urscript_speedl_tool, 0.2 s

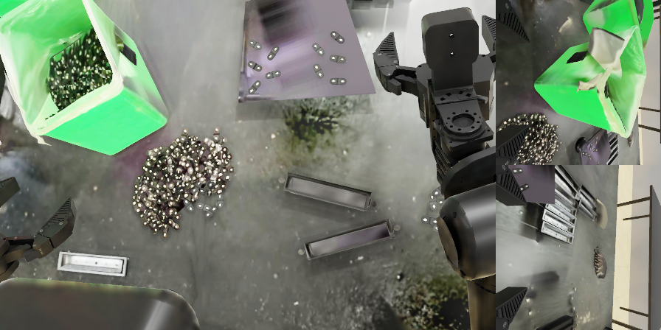R 45 750 324, -8 59 80, 100 1 8, 108. L -533 770 141, 28 61 74, 94 -5 -33, 108. Camera 884, -27 94 19, 96 27 0

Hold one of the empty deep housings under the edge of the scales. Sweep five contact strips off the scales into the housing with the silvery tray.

speedl(in_tool([-0.031, -0.033, -0.026, 0.18, -0.05, -0.17]), a=5) # right
rq_move(14) # right
speedl(in_tool([-0.020, 0.010, -0.008, -0.17, -0.12, 0.24]), a=5) # left
rq_move(0) # left
